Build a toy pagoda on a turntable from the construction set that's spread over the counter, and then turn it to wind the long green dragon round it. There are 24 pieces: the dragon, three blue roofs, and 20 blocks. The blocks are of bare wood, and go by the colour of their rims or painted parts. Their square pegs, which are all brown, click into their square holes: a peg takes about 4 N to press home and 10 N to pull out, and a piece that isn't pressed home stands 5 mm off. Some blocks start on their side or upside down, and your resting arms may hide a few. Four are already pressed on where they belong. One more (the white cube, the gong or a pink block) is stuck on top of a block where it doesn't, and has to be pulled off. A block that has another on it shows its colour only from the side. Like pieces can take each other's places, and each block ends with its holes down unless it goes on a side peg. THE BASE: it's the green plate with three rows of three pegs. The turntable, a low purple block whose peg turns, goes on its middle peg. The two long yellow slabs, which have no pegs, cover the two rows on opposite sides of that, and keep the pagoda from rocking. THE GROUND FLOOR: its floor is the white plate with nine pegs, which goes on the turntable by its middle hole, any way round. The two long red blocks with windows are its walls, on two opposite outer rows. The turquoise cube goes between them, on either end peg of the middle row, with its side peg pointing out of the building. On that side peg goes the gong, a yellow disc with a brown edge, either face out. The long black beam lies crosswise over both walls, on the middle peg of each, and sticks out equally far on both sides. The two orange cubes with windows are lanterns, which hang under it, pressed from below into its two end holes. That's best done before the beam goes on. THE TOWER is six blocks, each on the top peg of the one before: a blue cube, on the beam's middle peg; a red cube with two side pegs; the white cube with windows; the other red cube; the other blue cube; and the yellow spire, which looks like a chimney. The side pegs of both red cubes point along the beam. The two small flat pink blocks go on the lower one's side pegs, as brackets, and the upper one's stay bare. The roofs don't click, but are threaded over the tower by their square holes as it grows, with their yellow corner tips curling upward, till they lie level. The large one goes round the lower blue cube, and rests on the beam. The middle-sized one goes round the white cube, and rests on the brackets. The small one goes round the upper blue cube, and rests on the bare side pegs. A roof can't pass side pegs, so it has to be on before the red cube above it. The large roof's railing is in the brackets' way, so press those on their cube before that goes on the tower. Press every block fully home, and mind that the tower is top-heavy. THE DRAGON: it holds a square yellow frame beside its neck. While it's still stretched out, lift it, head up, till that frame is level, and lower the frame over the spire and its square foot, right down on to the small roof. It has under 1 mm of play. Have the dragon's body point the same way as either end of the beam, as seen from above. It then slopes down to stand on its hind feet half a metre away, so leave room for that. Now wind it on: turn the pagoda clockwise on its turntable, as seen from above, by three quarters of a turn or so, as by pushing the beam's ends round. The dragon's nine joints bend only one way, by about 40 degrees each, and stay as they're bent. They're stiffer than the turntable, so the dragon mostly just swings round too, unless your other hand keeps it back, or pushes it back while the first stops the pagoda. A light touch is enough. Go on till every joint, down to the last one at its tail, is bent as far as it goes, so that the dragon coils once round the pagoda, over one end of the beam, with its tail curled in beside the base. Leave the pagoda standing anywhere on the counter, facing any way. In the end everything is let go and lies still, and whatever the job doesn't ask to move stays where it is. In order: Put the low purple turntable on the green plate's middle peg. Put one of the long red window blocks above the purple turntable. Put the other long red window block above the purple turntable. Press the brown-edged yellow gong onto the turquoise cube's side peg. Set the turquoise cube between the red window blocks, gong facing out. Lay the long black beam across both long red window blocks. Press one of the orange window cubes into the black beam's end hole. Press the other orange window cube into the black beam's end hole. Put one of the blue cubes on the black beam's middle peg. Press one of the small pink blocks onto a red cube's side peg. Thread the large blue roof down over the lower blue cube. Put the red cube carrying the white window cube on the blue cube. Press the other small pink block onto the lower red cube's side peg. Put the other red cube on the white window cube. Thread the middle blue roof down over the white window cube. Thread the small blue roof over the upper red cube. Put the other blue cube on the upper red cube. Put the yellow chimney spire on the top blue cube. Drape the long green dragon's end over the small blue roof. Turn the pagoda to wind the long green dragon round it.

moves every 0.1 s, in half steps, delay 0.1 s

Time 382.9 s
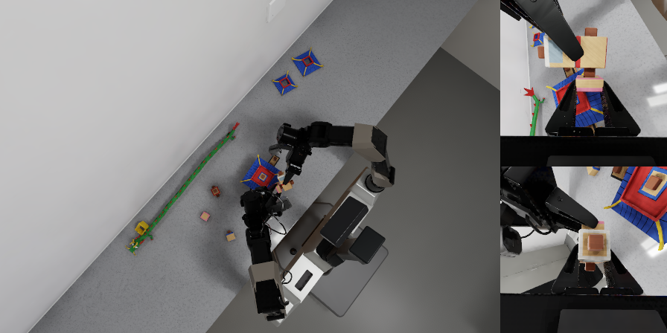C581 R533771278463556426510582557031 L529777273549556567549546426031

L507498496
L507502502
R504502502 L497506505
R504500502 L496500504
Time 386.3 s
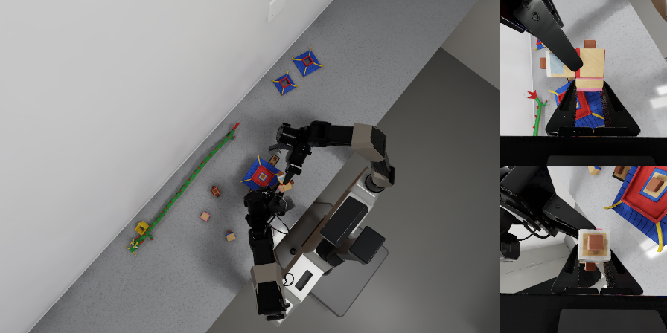C581 R533771278464556425508582557031 L531776274549555568549547427031

R504506510 L485508498497496503490
R505506512 L485508498497496503490
R505506512 L485508498497494503490
R504506510 L485508498497494503490
R502506511 L485508498497496503490
R502504511 L485508498497496503490
R504504510 L485508498497494503490
R505506512 L486508496497496503490
R504506510 L486508496497496503490
R504506510 L485508498497494503490
R504506510 L485508498497494503490
R504504510 L485506498497496503490
R502502506501502499490 L492502500499498501490
R501500499500500500490 L500500500500498500490
L500502500500498500516
L496502498499498501516
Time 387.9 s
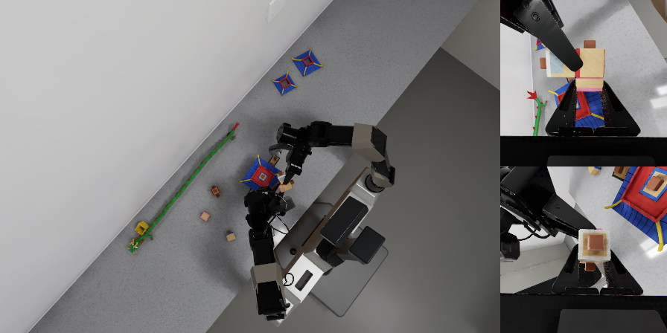C581 R534771278464556425508582557031 L532776274550554568549548427032

L494502500499498501513
R500496497 L489510499
R500496497 L489510499
R500496497 L490510501
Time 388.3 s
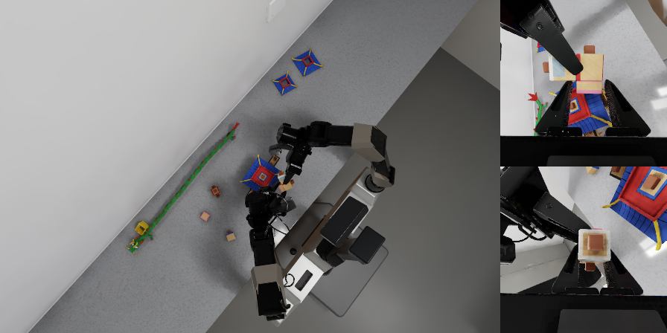C581 R534772278464557426509581558031 L532775274550553568548548427045

R500496497 L489510499
R500496497 L477502483
L467492465
L455482452
L444480446497494503500
L455490465496492504500
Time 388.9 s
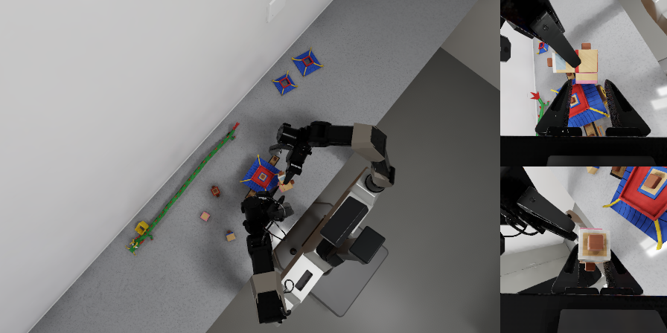C581 R534772278464557426509581557031 L529770267552552567546549426045

L468502485496490504500
L482512495496494501500
L485516498493494501500
L485516498493494501500
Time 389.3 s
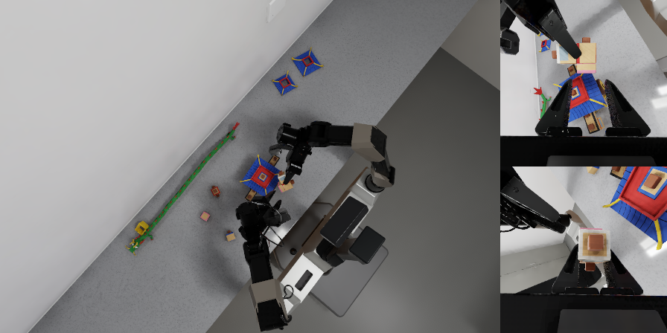C581 R534772278464557426509581557031 L527768265551552568547549427045

L485516498494494502500
L485518498494494502500
L485516498494494502500
L485516498494496502500
L485516498494496502500
L484516501494494502500
L483516499494494502500
L485516498493494501500
L465530491492490497510
L444542485492486494510
L411562475488476489506
L390574469484472485500
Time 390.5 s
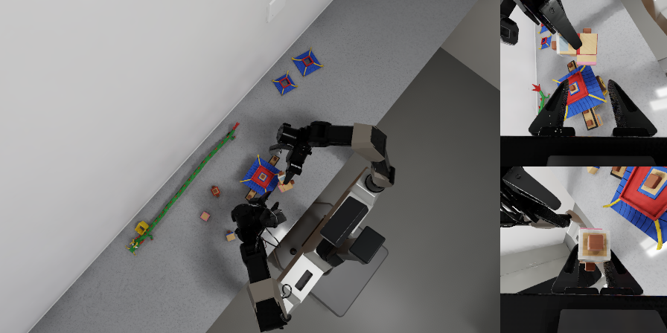C581 R534772278464557426509581557031 L521772263551550570552547429055

L372588464481468482500
L365592462481466482500
L364596458480466480500
L364596455480466478500
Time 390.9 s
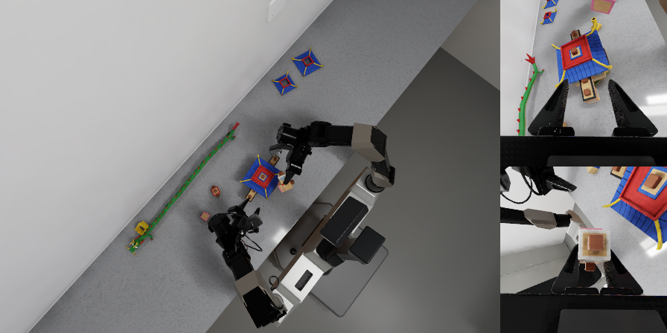C581 R534772278464557426509581557031 L501784257546548574568534435055

L364596455480466478500
L365598454480466478500
L367596453482466476500
L368596451482466476500
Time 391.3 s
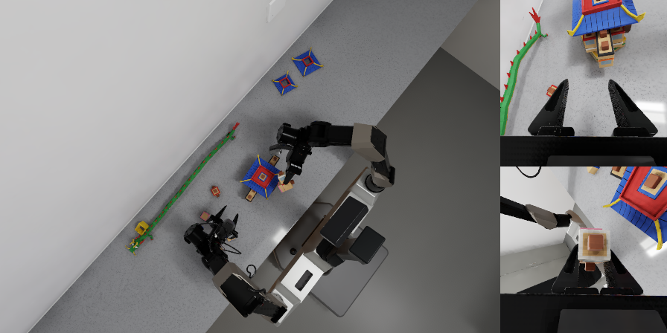C581 R534772278464557426509581557031 L479797251540547579582520447055

L375596450482468476500
L381592451482470476500
L402580456484476479500
L423568461488480484500
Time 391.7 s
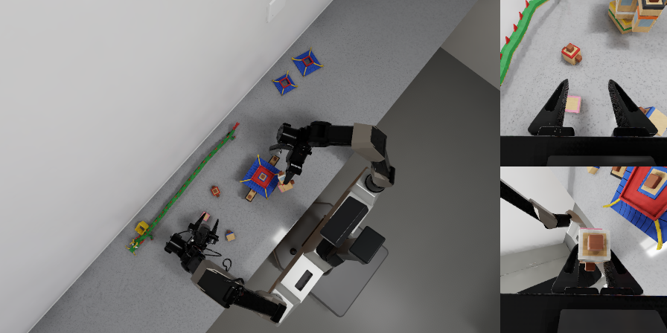C581 R534772278464556426509581557031 L458809245533548581591506459055

L456548472491486490500
L479532479492492494500
L491520484493496495500
L492514485495496497500
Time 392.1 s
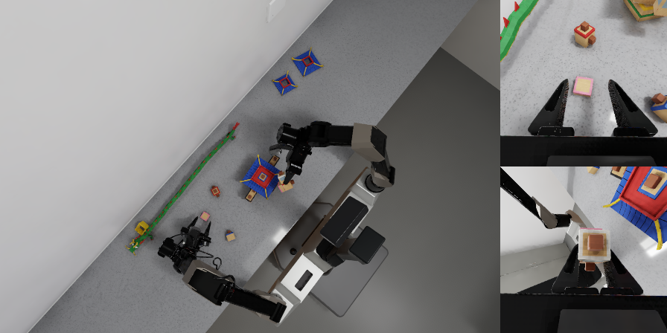C581 R534772278464556426509581557031 L454813243532548581593502463055

L492514485495496497500
L492514485495496497500
L492514485495496497500
L492516485495496497500
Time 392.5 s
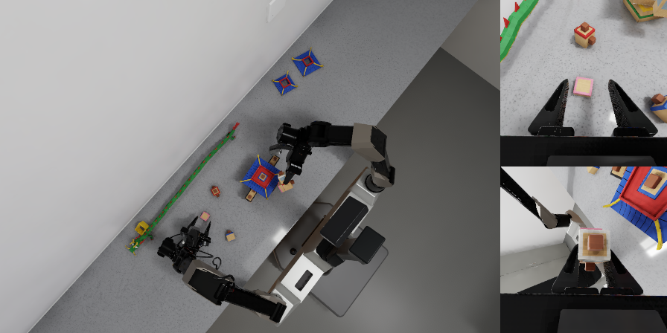C581 R534772278464556426509581557031 L454813244532548581593501463055

L492516485493496498500
L492514485493494498500
L492514485495494497500
L492514485495496497500
L494514484495496497500
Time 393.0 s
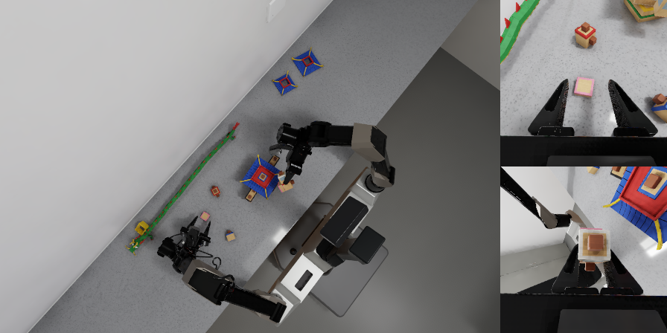C581 R534772278464556426509581557031 L454813244532548582593501463055

L492514485493496498500
L492514485493496498500
L492514485495496497500
L492514485496496498500
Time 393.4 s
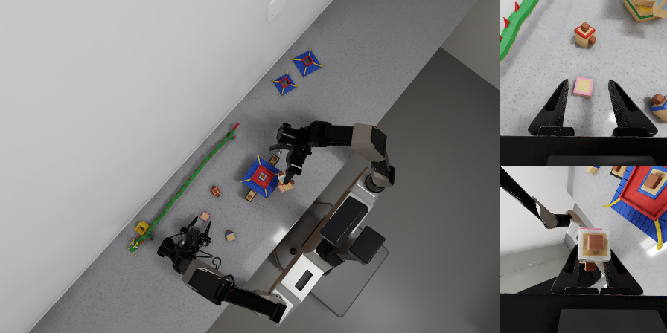C581 R534772278464556426509581557031 L454813244532548581593501463055

L492516485494496500500
L491528487493506498500
L489540488492516497500
L486554494489518494500
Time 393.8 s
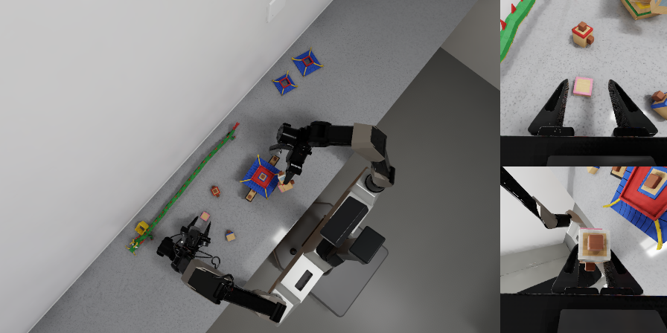C581 R534772278464556426509581557031 L453814244537549579590503456055

L489564497488518492500
L496564501491508492500
L502562506491500492500
L507548502492498494500
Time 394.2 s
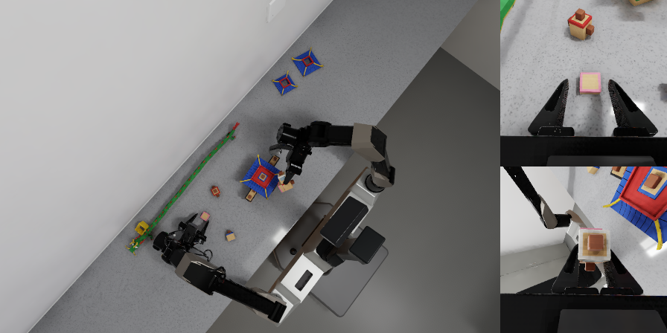C581 R534772278464556426509581557031 L452821246544550575586501449055

L506536498492498497500
L502526490493498498500
L501518489495498497500
L499516487495498497460
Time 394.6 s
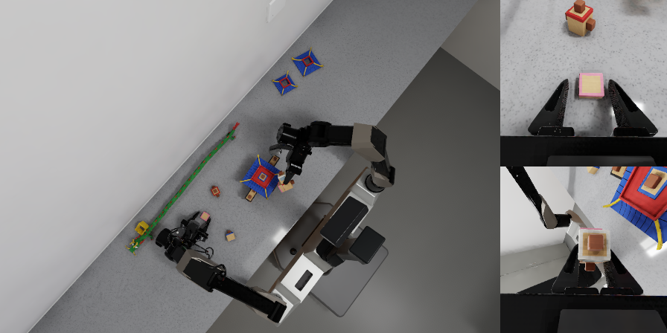C581 R534772278464556426509581557031 L453824247544550575586501449055

L498516486493498498460
L497516487493498498460
L497514487495498497470
L498516486495498497470
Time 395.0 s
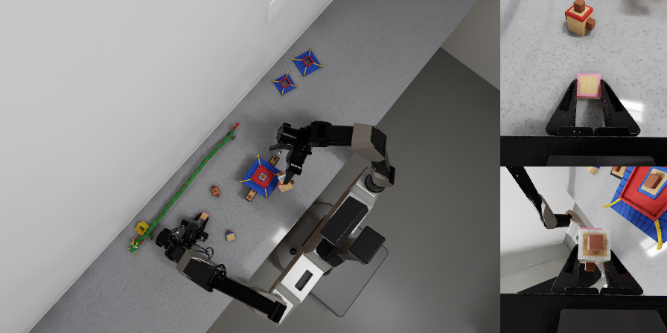C581 R534772278464556426509581557031 L453824247544550575586501449031

L498516486492498497470
L498496486492496497490
L497476487495496497490
L495460488
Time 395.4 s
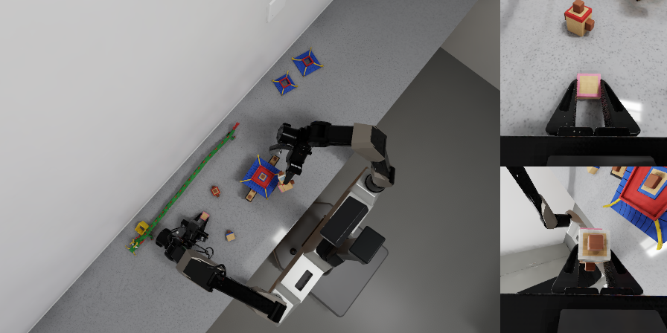C581 R534772278464556426509581557031 L454822247545550574586499449031

L494454490
L492474488
L494494487
L495508486494498500490
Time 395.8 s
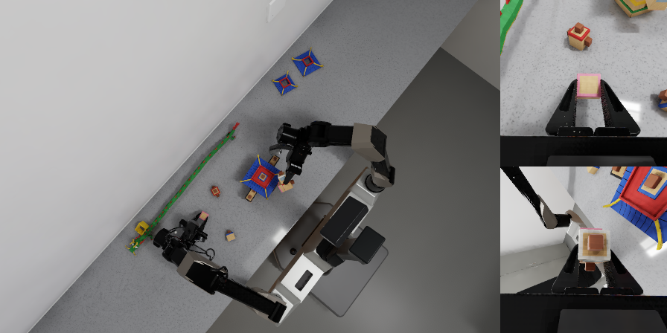C581 R534772278464556426509581557031 L454814248545550574586500449031

L495512486493498498490
L494512487493498498490
L494512487496498498490
L495514486495498497490
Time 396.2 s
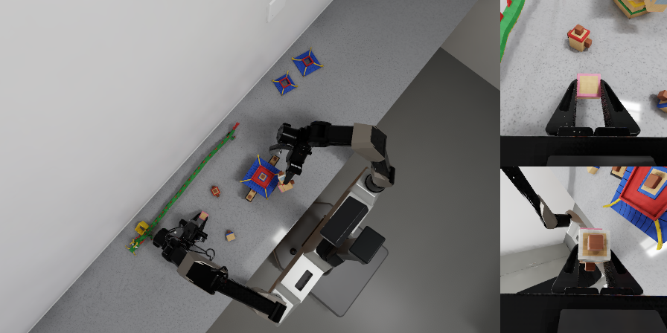C581 R534772278464556426509581557031 L454814248545550574585500448031

L495516486493496498490
L495514486493496498490
L495512486495498497490
L495512486495498497490
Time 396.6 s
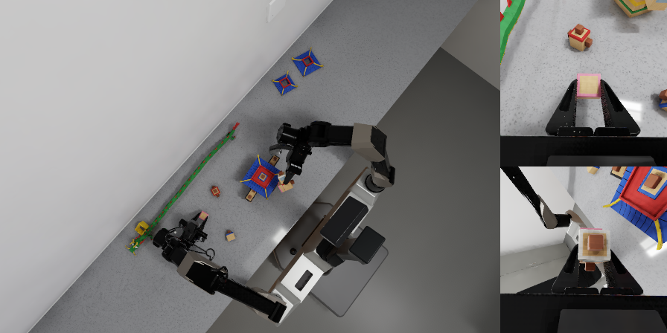C581 R534772278464556426509581557031 L454814248545550574585500448031

L494514487493496498490
L494514487493496498490
L494512487494496500490
L495512486495498497490
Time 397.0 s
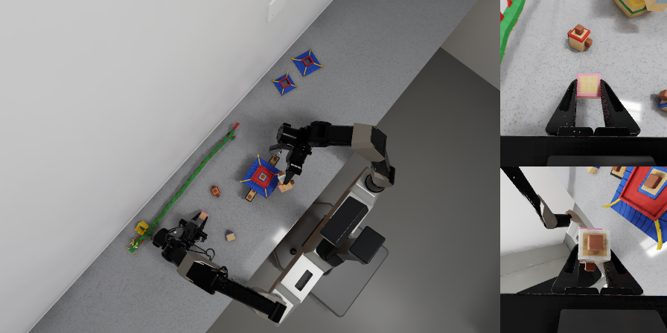C581 R534772278464556426509581557031 L453814248545550574586501448031

L495512486495498497490
L495514486493496498490
L495514486493496498490
L495512486495498497490
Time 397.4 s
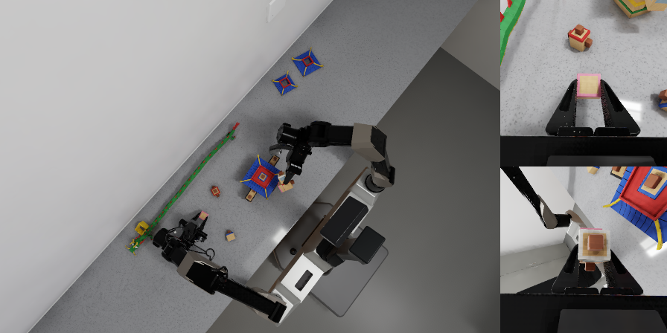C581 R534772278464556426509581557031 L453814248545550574586500448031

L495512486495498497490
L494514487493496498490
L495514486493496498490
L495512486494498500490
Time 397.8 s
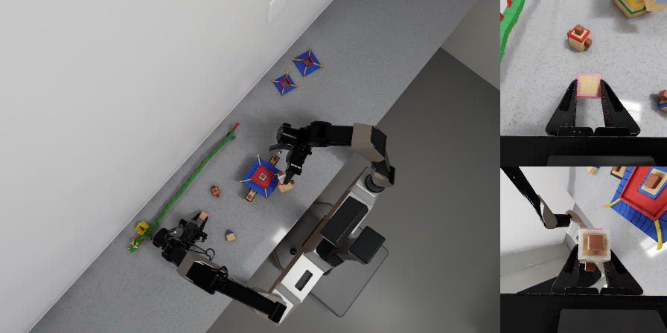C581 R534772278464556426509581557031 L453814248545550574585500448031

L495512486495498497490
L494512487495496497490
L494514487494496500490
L495514486494498500490
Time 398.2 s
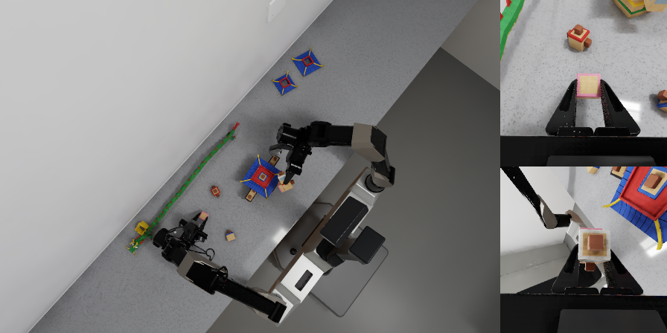C581 R534772278464556426509581557031 L453814248545550574585501448031

L495512486495498497490
L495512486495496497490
L495512486493496498490
L495512486493496498490
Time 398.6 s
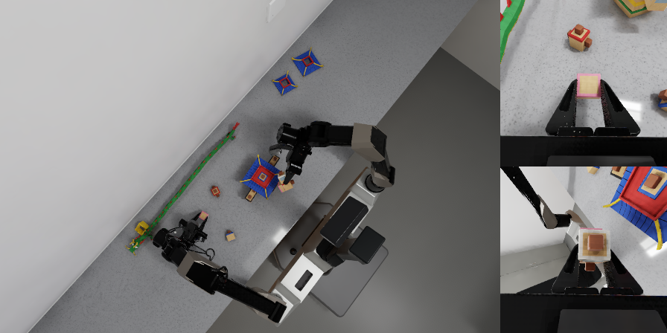C581 R534772278464556426509581557031 L454814248545550574585500448031

L495510486493496498490
L495512486495498497490
L494512487495498497490
L494514487493496498490
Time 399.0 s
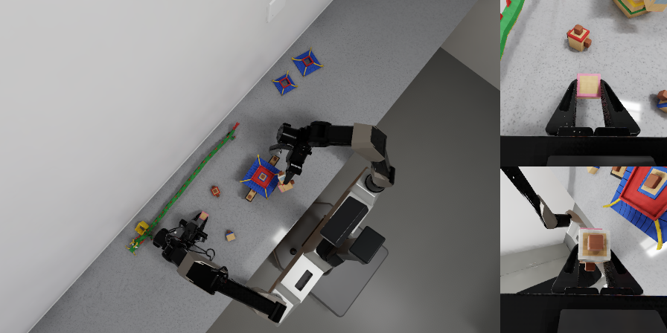C581 R534772278464556426509581557031 L454814248545550574585500448031

L495514486493496498490
L495512486495498497490
L495512486495498497490
L494514487494496500490
